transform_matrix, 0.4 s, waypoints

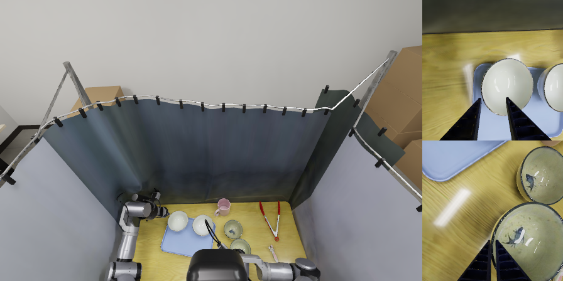R 277 -113 103, 44 9 -89, 65 -71 25, 8. L 504 269 151, 36 -30 -89, -10 -95 28, 35. Camera -41 -26 1333, 70 1 -72, -1 -100 -3
right matrix: 0.614 0.653 0.444 0.277 0.696 -0.713 0.088 -0.113 0.374 0.255 -0.892 0.103; gripper: 0.008
left matrix: 0.929 -0.099 0.356 0.504 0.013 -0.954 -0.300 0.269 0.369 0.283 -0.885 0.151; gripper: 0.035

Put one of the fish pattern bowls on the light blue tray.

right matrix: 0.233 0.903 0.360 0.276 0.897 -0.343 0.280 -0.012 0.377 0.258 -0.890 0.102; gripper: 0.000
left matrix: 0.930 -0.099 0.355 0.504 0.013 -0.954 -0.299 0.269 0.368 0.283 -0.886 0.151; gripper: 0.036
